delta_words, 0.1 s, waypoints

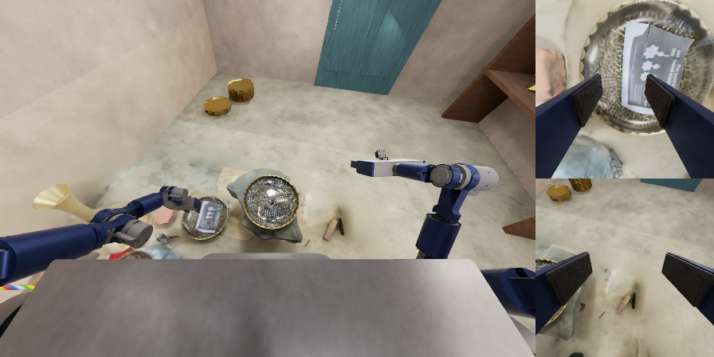R 382 508 445, -1 69 72, 100 -2 3, 86. L -423 922 444, 1 98 20, 100 0 -2, 51. Base. Camera 1049, 1 81 59, 100 -1 0

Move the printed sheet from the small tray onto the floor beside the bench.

R up 1 tipaway 0 L down 8 away 1 tipaway 0 close 1 B500500500
